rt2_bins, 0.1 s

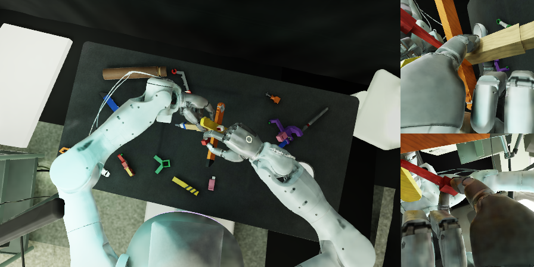R 400 -4 314, -8 85 -52, -82 -35 -44, 10, tips -44 -87 194, -43 -105 195, -27 -79 96, -7 -82 91, 12 -87 82. L 446 -4 228, -72 -51 -47, 66 -31 -69, 14, tips -46 84 191, -50 112 194, -26 78 96, -7 82 92, 11 86 82. Camera 381 10 1287, 4 1 -100, 16 -99 0

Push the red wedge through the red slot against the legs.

0 129 128 127 126 128 128 255 128 128 128 128 128 128 128 128 128 128 128 128 128 128 128 128 128 128 128 128 128 255 128 128 128 128 128 128 128 128 128 128 128 128 128 128 128
